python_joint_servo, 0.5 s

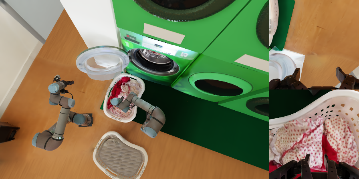R joints 142 -92 123 -121 -102 2, 200 -41 324, 17 -13 -98, -76 62 -21, 39. L joints 73 -126 112 -103 -82 -16, 375 480 614, 47 0 -88, -2 100 -1, 87. Camera -100 -190 2087, 24 -1 -97, -3 -100 0
right.servo_j([2.474, -1.602, 2.154, -2.118, -1.776, 0.029])
right.gripper.move(0.039)
left.servo_j([1.267, -2.195, 1.961, -1.799, -1.428, -0.278])
left.gripper.move(0.087)

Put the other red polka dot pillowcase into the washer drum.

right.servo_j([2.495, -1.570, 2.164, -2.144, -1.774, 0.069])
right.gripper.move(0.042)
